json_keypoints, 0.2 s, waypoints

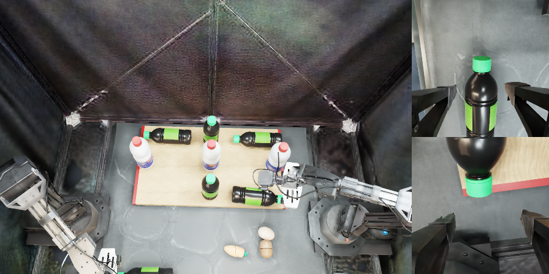R 93 -265 127, 2 3 -100, 99 -11 2, 55. L -191 290 111, -1 0 -100, 100 4 -1, 56. Camera -212 6 1238, 42 1 -91, 2 -100 0
{"right": {"points": [90.5, -267.8, 247.4, 55.3, -260.5, 126.8, 130.3, -268.9, 128.0]}, "left": {"points": [-189.5, 290.4, 231.4, -153.0, 291.3, 110.9, -228.8, 288.4, 111.9]}}

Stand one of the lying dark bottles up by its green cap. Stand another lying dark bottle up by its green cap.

{"right": {"points": [87.9, -265.9, 238.8, 50.2, -261.4, 118.9, 125.7, -268.7, 118.8]}, "left": {"points": [-188.6, 292.3, 221.2, -149.7, 294.0, 101.5, -225.6, 292.1, 100.8]}}
